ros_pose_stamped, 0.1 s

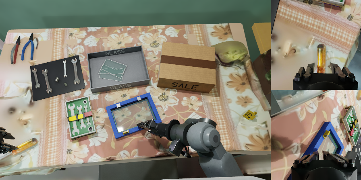R 335 0 43, 32 63 -71, 32 63 71, 14. L 270 498 88, 0 -11 -99, -88 -47 5, 46. Camera 117 26 916, 41 -1 -91, -4 -100 0
right_pose: {position: {x: 0.3353, y: 0.0002, z: 0.0428}, orientation: {x: 0.212, y: 0.899, z: 0.374, w: 0.088}}
right_gripper: {position: 0.0137}
left_pose: {position: {x: 0.2700, y: 0.4985, z: 0.0882}, orientation: {x: 0.856, y: -0.513, z: 0.031, w: 0.047}}
left_gripper: {position: 0.0457}

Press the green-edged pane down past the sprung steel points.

right_pose: {position: {x: 0.3381, y: 0.0024, z: 0.0436}, orientation: {x: 0.197, y: 0.902, z: 0.375, w: 0.081}}
right_gripper: {position: 0.0136}
left_pose: {position: {x: 0.2700, y: 0.4987, z: 0.0882}, orientation: {x: 0.856, y: -0.514, z: 0.031, w: 0.047}}
left_gripper: {position: 0.0460}
